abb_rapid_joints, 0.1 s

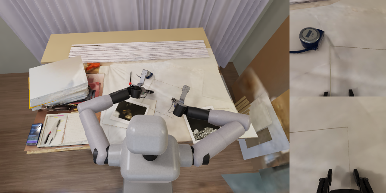R joints 96 60 -116 -126 132 -19 -68, 454 -219 25, 66 -12 -74, -39 -90 -19, 47. L joints -81 31 93 -92 -123 28 40, 543 -4 20, 50 -38 -78, -39 -90 19, 47. Camera -149 19 1083, 52 1 -86, 1 -100 -1
T_ROB_R: MoveAbsJ [96.4,59.8,-116.2,-126.0,132.2,-18.7,-68.0], vmax, fine, tool0;
T_ROB_R: g_MoveTo 46.8;
T_ROB_L: MoveAbsJ [-81.3,30.9,93.1,-91.6,-122.9,28.0,39.5], vmax, fine, tool0;
T_ROB_L: g_MoveTo 47.2;

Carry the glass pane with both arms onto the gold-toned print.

T_ROB_R: MoveAbsJ [96.4,62.2,-118.5,-128.2,128.8,-22.6,-65.4], vmax, fine, tool0;
T_ROB_R: g_MoveTo 46.9;
T_ROB_L: MoveAbsJ [-83.5,28.7,91.9,-84.0,-129.3,37.1,36.8], vmax, fine, tool0;
T_ROB_L: g_MoveTo 46.6;
